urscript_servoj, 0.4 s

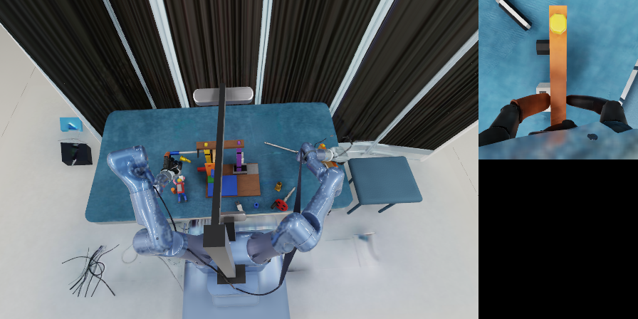R joints 47 -85 49 -55 27 78 -68, 453 -524 99, 22 14 -97, 32 -94 -6, 16, tips 4 103 106, -8 119 132, -13 79 74, -29 85 66, -47 88 59. L joints -92 -60 37 -122 21 49 188, 457 285 228, 94 15 30, 30 4 -95, 18, tips -3 104 107, 14 124 133, 23 76 91, 36 82 75, 55 87 71. Camera -157 -29 1265, 47 -2 -88, -5 -100 -1
servoj([0.8192, -1.4755, 0.8541, -0.9562, 0.4756, 1.3617, -1.1872]) # right
rq_move(216) # right
set_thumb([0.004, 0.103, 0.106]) # right
set_index([-0.008, 0.119, 0.132]) # right
set_middle([-0.013, 0.079, 0.074]) # right
set_ring([-0.029, 0.085, 0.066]) # right
set_little([-0.047, 0.088, 0.059]) # right
servoj([-1.6070, -1.0540, 0.6432, -2.1209, 0.3619, 0.8507, 3.2726]) # left
rq_move(211) # left
set_thumb([-0.003, 0.104, 0.107]) # left
set_index([0.014, 0.124, 0.133]) # left
set_middle([0.023, 0.076, 0.091]) # left
set_ring([0.036, 0.082, 0.075]) # left
set_little([0.055, 0.087, 0.071]) # left

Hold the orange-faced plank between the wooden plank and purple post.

servoj([0.7928, -1.4492, 0.8349, -1.0545, 0.4357, 1.3921, -1.1544]) # right
rq_move(255) # right
set_index([-0.008, 0.118, 0.132]) # right
rq_move(255) # left
set_ring([0.036, 0.082, 0.076]) # left
